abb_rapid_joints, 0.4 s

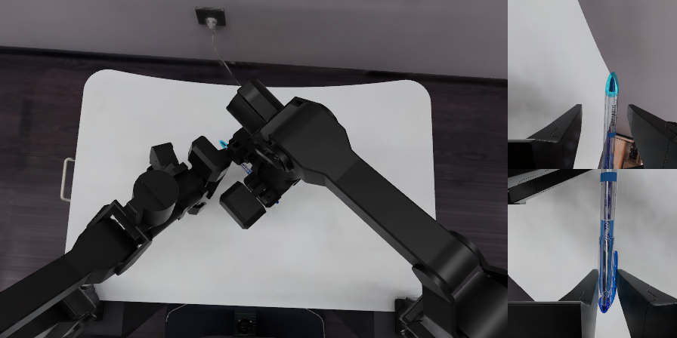R joints 45 109 92 -73 -15 0, 220 -25 109, -18 18 -97, 68 -68 -26, 12. L joints -44 76 29 20 0 -90, 273 42 103, 64 -62 -45, 32 -32 89, 36. Camera 148 -6 751, 16 1 -99, 4 -100 0
T_ROB_R: MoveAbsJ [44.8,108.7,92.0,-73.1,-15.0,0.2], vmax, fine, tool0;
T_ROB_R: g_MoveTo 11.5;
T_ROB_L: MoveAbsJ [-44.2,75.6,29.0,19.9,-0.2,-89.7], vmax, fine, tool0;
T_ROB_L: g_MoveTo 36.0;

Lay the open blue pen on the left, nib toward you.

T_ROB_R: g_MoveTo 0.0;
T_ROB_L: MoveAbsJ [-44.1,76.5,30.2,19.6,0.3,-89.6], vmax, fine, tool0;
T_ROB_L: g_MoveTo 0.0;
